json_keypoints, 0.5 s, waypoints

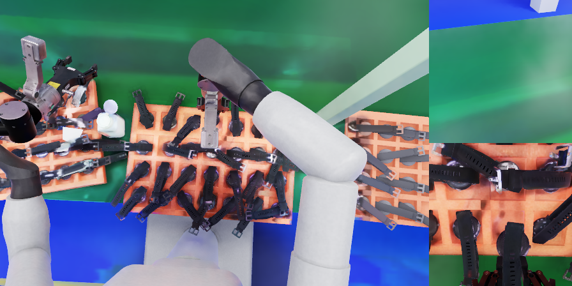R 461 -55 93, -13 0 -99, 3 100 -1, 21. L 566 314 148, 77 -24 -59, -28 -96 3, 71. Camera 244 -70 1010, 13 1 -99, 3 -100 0
{"right": {"points": [476.7, -54.6, 212.2, 460.4, -75.7, 93.4, 461.6, -34.2, 93.1]}, "left": {"points": [473.0, 343.0, 218.9, 552.8, 270.4, 149.6, 578.3, 357.3, 147.2]}}

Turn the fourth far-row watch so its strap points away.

{"right": {"points": [485.7, -59.0, 196.1, 456.9, -68.1, 79.5, 457.4, -48.1, 79.5]}}
